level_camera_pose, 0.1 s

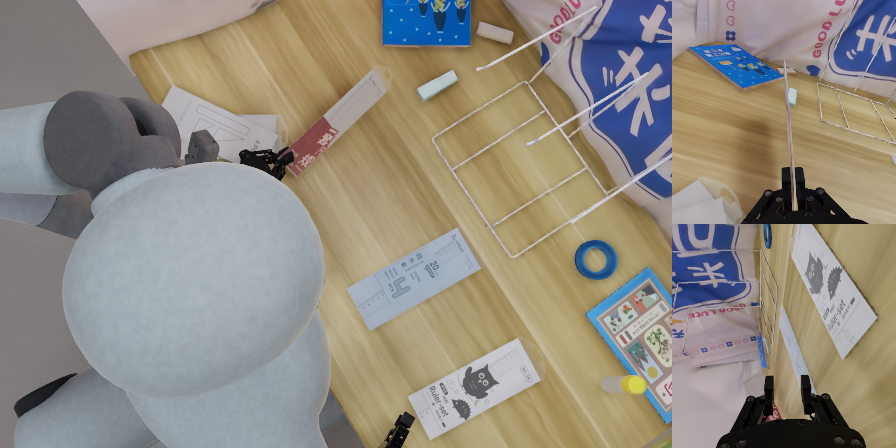R 103 1150 -123, 52 27 81, -15 96 -23, 26. L -81 1145 301, 80 22 55, 59 -34 -73, 4. Camera 1235, 0 99 16, 100 0 0
R526788219552527581485596477026 L480786325580522555559466427004

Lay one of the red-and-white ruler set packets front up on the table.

R526788219552528581485596477026 L486786321587524544547430445000
